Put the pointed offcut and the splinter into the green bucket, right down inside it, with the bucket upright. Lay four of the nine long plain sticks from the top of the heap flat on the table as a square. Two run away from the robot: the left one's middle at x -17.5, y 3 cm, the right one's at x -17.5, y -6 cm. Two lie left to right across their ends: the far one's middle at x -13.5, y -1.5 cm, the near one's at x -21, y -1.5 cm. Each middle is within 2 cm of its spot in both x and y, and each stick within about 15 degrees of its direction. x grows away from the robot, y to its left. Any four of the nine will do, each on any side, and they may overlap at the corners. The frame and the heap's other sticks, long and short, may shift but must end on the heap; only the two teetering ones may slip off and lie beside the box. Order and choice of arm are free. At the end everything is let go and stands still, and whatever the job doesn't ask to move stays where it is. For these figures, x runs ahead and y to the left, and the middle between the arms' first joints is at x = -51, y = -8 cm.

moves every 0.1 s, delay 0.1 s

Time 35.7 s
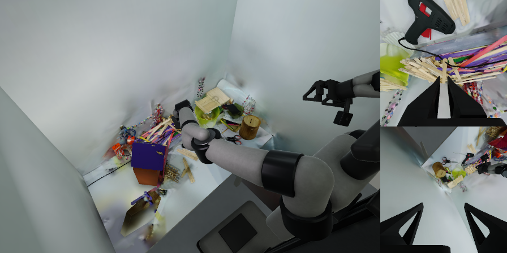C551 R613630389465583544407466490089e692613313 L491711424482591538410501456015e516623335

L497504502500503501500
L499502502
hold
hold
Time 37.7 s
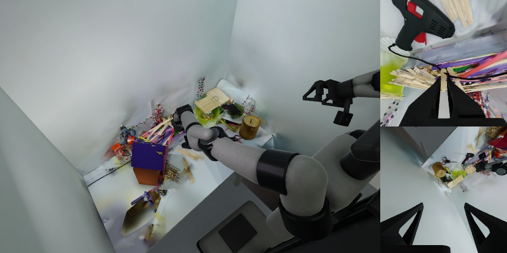C551 R613630389465583544407466490089e692613313 L490718424482590538409500458011e521627339

hold
L498500499
hold
hold
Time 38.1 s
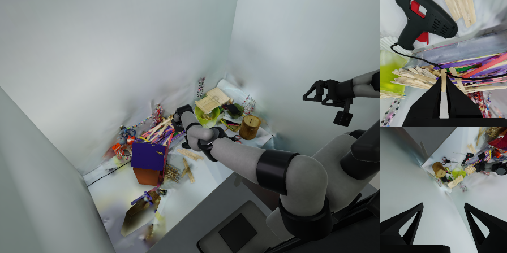C551 R613630389465583544407466490089e692613313 L491718425483590539409501458009e521627339

hold
hold
hold
L497497503
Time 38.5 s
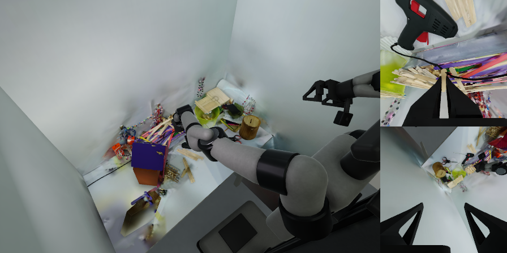C551 R613630389465583544407466490089e692613313 L491718425483590540409501458009e522627339

L495493508
L501484505
L512478500
L507480503e493486492
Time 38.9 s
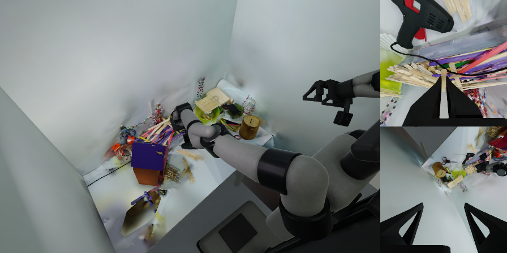C551 R613630389465583544407466490089e692613313 L490716424482591537410500457009e523625341

L497481509e488495492
L494496499
L497506494
L500502499
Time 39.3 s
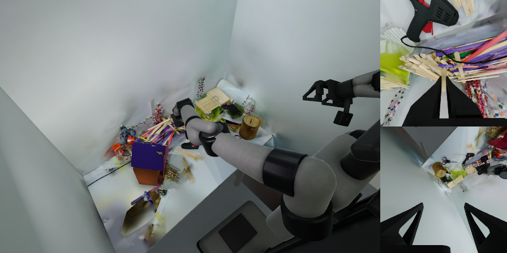C551 R613630389465583544407466490089e692613313 L490710426482590540409501458009e522621339

hold
L502501500
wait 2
L508498487499499499500
L516496475498498499500
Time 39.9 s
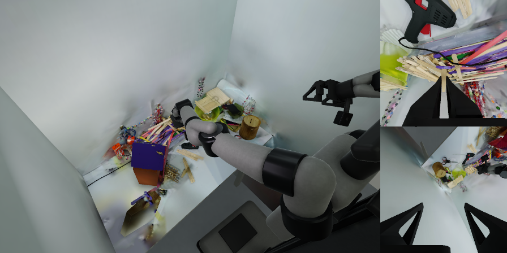C551 R613630389465583544407466490089e692613313 L491711425482590539409501458009e520621338

L513493468499497499500
L500492467500495501500
L501498464499495501500
L508502465498496500500
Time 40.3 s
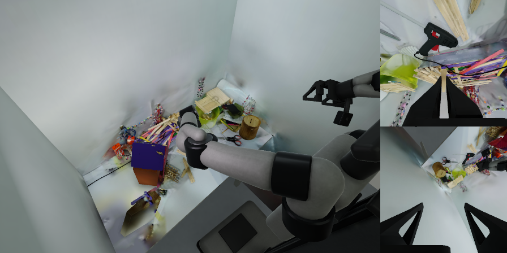C551 R613630389465583544407466490089e692613313 L500710412482591537411501455009e509615324

L511504466498496499500
L509502467499496499500
L508502466499496500500
L509505466499496500500
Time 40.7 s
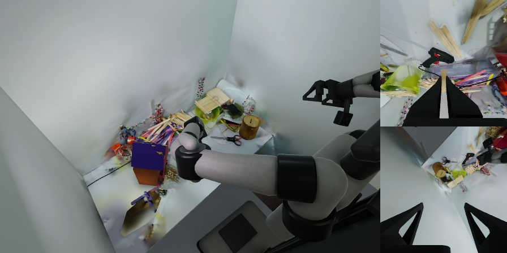C551 R613630389465583544407466490089e692613313 L506712398483593534412501452009e505611315

L511507467499496499500
L511508467498496499500
L511511468498496499500
L511512469499496499500
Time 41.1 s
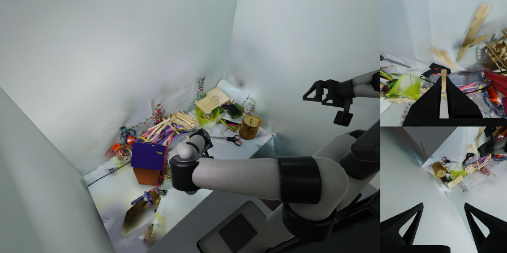C551 R613630389465583544407466490089e692613313 L511716387482593532414501450009e502610308

L512514469499496499500
L512517468498496499500
L512519469498497500500
L513519470498497500500
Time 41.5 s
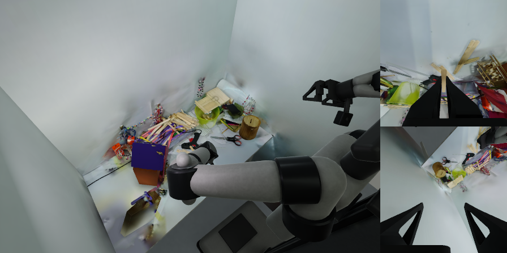C551 R613630389465583544407466490089e692613313 L517721376482594530416501446009e501611303

L514519470498497499500
L512517472498497499500
L509515476499497500500
L507512481499497500500
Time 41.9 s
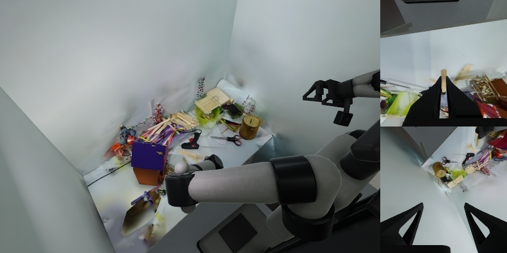C551 R613630389465583544407466490089e692613313 L523728365482595527418501443009e500614300

L505507487
L503507491
L501508492
L502510490
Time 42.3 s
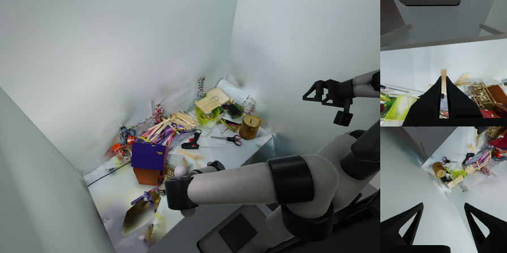C551 R613630389465583544407466490089e692613313 L525731361482595526419501442009e500617299

L503508492
L501506495
L499505495
L499505495
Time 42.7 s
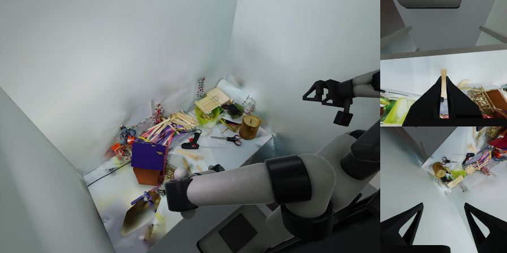C551 R613630389465583544407466490089e692613313 L526734359482595526419501441009e500618299

L500505497
L500506498
L500506498
L500504498
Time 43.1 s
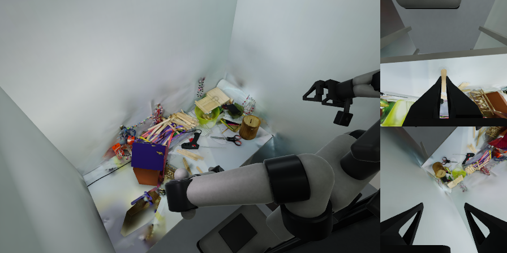C551 R613630389465583544407466490089e692613313 L526736358482595525419500441009e500620299

L499502499500499500510
L500501499500499500510
L499501499500500500507
hold
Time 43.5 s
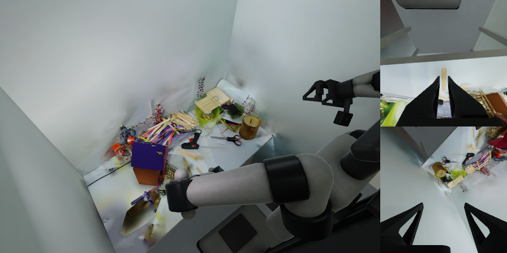C551 R613630389465583544407466490089e692613313 L526736358482595525419500441018e500620299

hold
hold
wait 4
L496480509501497501500
L492461517502495502500
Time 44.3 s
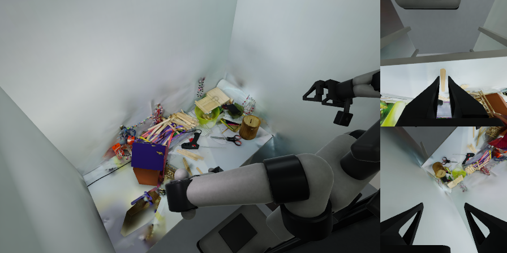C551 R613630389465583544407466490089e692613313 L526735358481595525420500440018e500619299

L489462528503495503500
L483475535503495503500
L485485533502496502500
L494491521
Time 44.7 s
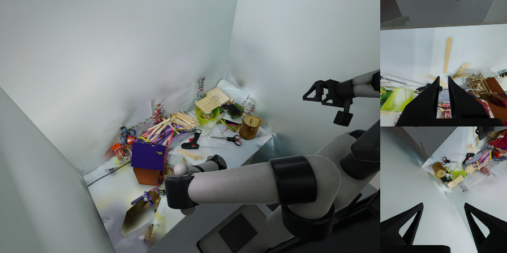C551 R613630389465583544407466490089e692613313 L522725368477594527423500436018e500614300

L494489523501497502500
L490487528501496502500
L489483537503496502500
L493488524502498501500
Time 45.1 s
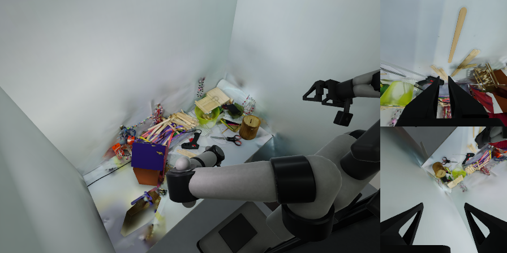C551 R613630389465583544407466490089e692613313 L519721378474593528426499433018e501614304

L494489522501498501500
L491487528501497502500
L488483537503496502500
L495488524501497501500
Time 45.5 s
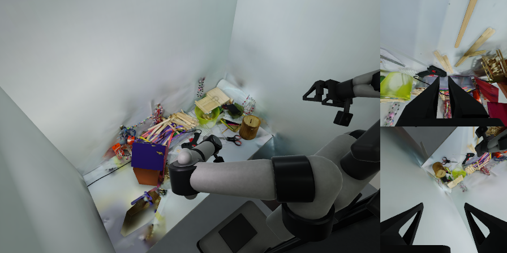C551 R613630389465583544407466490089e692613313 L515717388471591529428499431018e502615308

L494490522501497501500
L492488528501497501500
L489484536502496502500
L496490524
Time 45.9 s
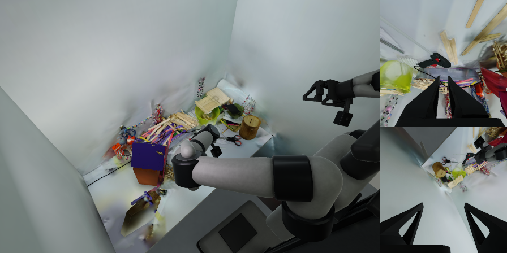C551 R613630389465583544407466490089e692613313 L511712399467590530431499428018e504615314

L497492523501498500500
L492492528502496501500
L488489536503495502500
L497494523
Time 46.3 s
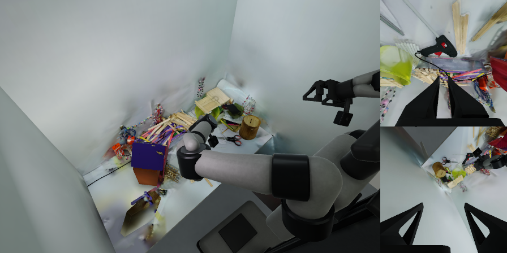C551 R613630389465583544407466490089e692613313 L506708411464588531434499424018e507617320

L497497523501499500500
L492497529501498501500
L490495533502496502500
L498496526
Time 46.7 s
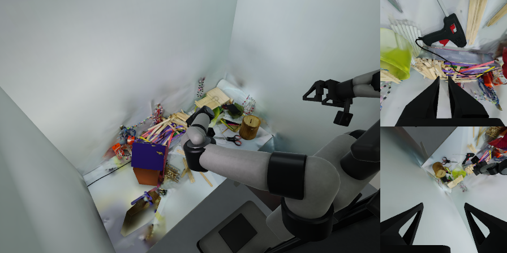C551 R613630389465583544407466490089e692613313 L502707421460587530438499422018e511619327

L500503519501500500500
L497506515
L497507512501499500500
L499506512
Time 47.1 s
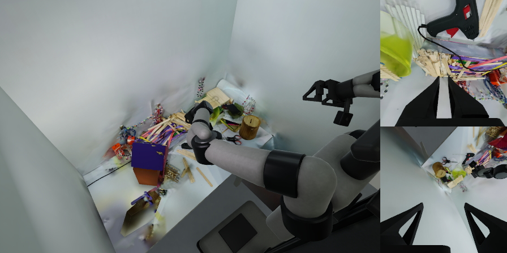C551 R613630389465583544407466490089e692613313 L500708428458586530439499421018e516622333

L502504511
L501503509
L500502507
L500502506
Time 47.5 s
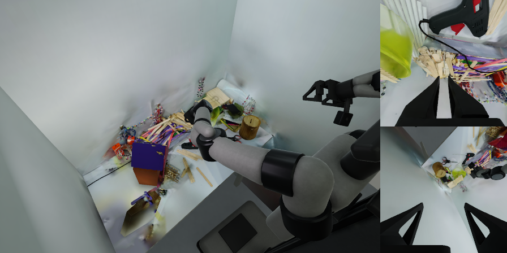C551 R613630389465583544407466490089e692613313 L499710432458586531439499421018e520624337

L501502505501500499500
L501502506
L500502506
L501501504
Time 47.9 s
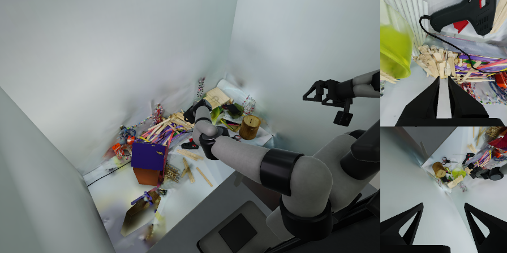C551 R613630389465583544407466490089e692613313 L498710433458585531440499420018e522625339

L503500502
hold
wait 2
L500505501
L501508501
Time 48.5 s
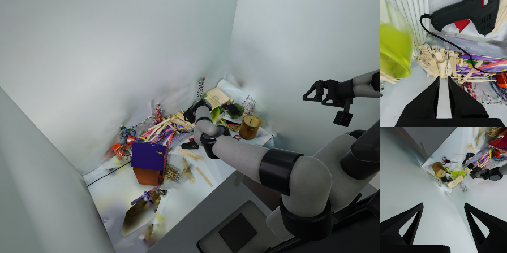C551 R613630389465583544407466490089e692613313 L498711434459586531439500420018e523626340

L502510500
L503508501
L502504502
L501503501
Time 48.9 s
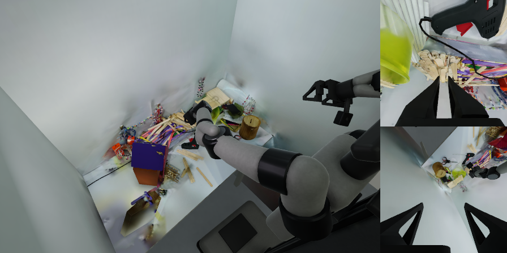C551 R613630389465583544407466490089e692613313 L499714434459586531439500420018e525627341

L500504501
L500505500
L501504500
L502503501
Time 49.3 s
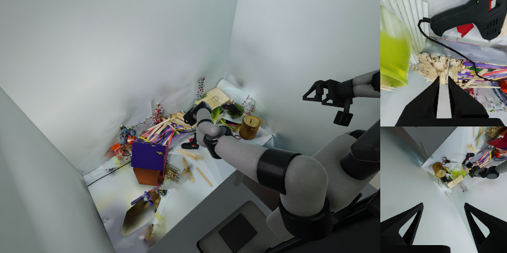C551 R613630389465583544407466490089e692613313 L498716434459586531439500420018e526628341

L501502501500500501489
L501502500500500500489
hold
hold
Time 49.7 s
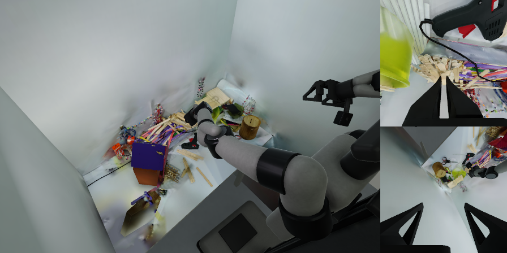C551 R613630389465583544407466490089e692613313 L499716435459585532439500421009e526628342

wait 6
L500496500
L499491500
L501482499
L501475496
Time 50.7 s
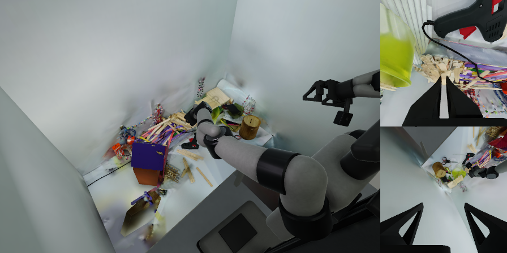C551 R613630389465583544407466490089e692613313 L500715434460586532439501420009e525628341

L498480498
L493490499
L495496499
L497497499
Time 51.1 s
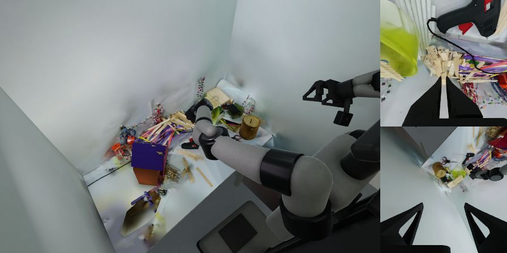C551 R613630389465583544407466490089e692613313 L501710434460586533439502421009e522625339

L498497499
L498497499
L498499499
hold
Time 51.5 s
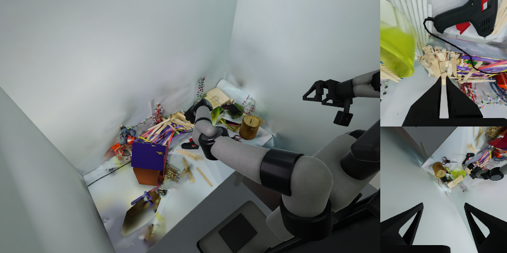C551 R613630389465583544407466490089e692613313 L500710433460586532440501420009e521625338

L501498501
hold
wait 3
L509498488500502500500
L518496476500503500500
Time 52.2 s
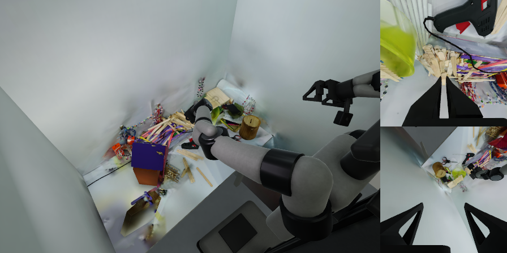C551 R613630389465583544407466490089e692613313 L501709433459586532439501421009e520624337

L517496470500503500500
L509499469500502501500
L509503469500502501500
L514506469499503500500
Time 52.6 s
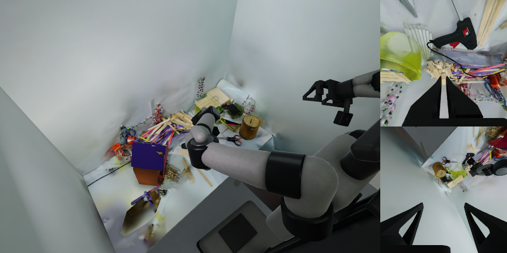C551 R613630389465583544407466490089e692613313 L510709422461586534435501424009e512621328

L508502482
L507502483500501500500
L512503477501502501500
L519507469499504500500
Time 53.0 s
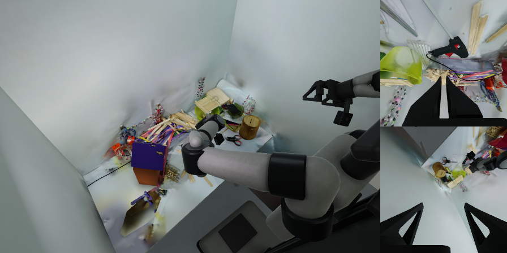C551 R613630389465583544407466490089e692613313 L517710412463586536432501427009e508619322

L517508471500504500500
L513508473501503501500
L514509473500504501500
L516511474500504501500
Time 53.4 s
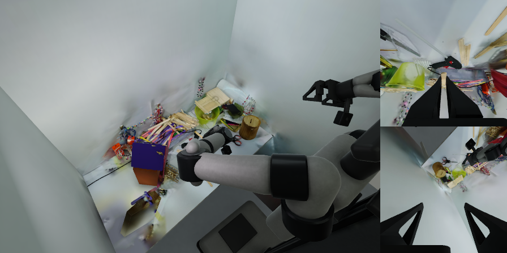C551 R613630389465583544407466490089e692613313 L525715399466587536428501431009e506619317

L516512476501504501500
L517514475500504501500
L518517474500503500500
L518518475500504500500
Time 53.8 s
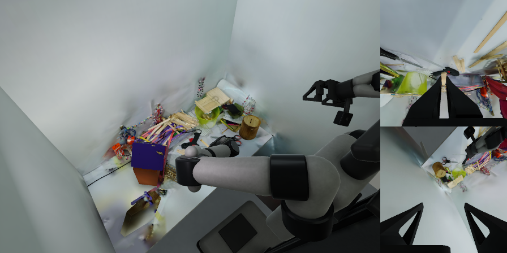C551 R613630389465583544407466490089e692613313 L531719390466586538425500434009e505620314

L517519475500504500500
L518519475500504500500
L517517477500503499500
L515514481500503499500
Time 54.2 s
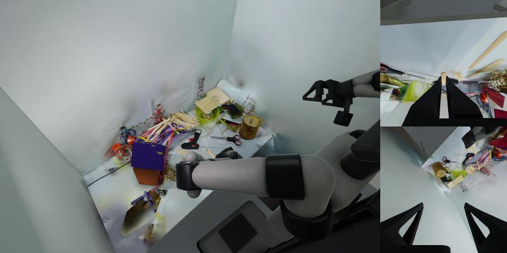C551 R613630389465583544407466490089e692613313 L539728378469587539422500438009e505624312

L513510486
L508506492
L507507495501502500500
L506508497
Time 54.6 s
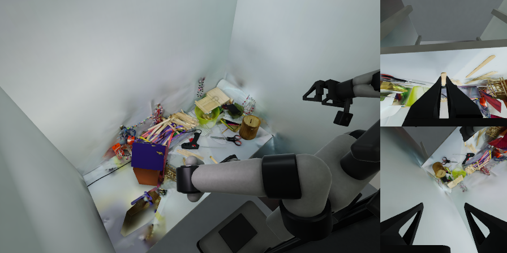C551 R613630389465583544407466490089e692613313 L542731374469587539421500439009e505627311

L507509495
L505508497
L504506499
L504505499
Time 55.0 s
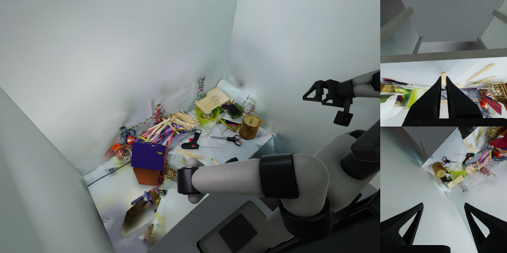C551 R613630389465583544407466490089e692613313 L544733372470587540420500439009e506630311

L503504499
L502504500
L501505501
L502506501
